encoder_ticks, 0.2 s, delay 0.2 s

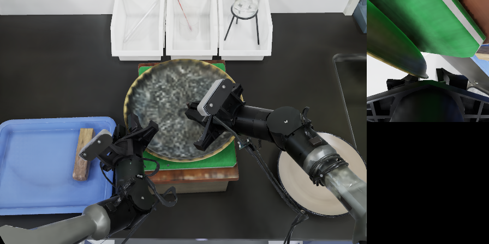R joints 24 97 -67 72 31 -89, 383 -12 218, 47 73 -50, -85 52 -4, 5. L joints -49 96 -45 -81 -55 7, 371 140 176, 94 17 -31, -33 73 -60, 28. Camera -1 -1 869, 48 2 -88, 0 -100 -2
2315,3147,1280,2865,2397,1034,5,1490,3136,1541,1124,1419,2128,28

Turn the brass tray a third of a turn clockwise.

2315,3147,1280,2865,2397,1034,0,1520,3137,1549,1189,1453,2094,0
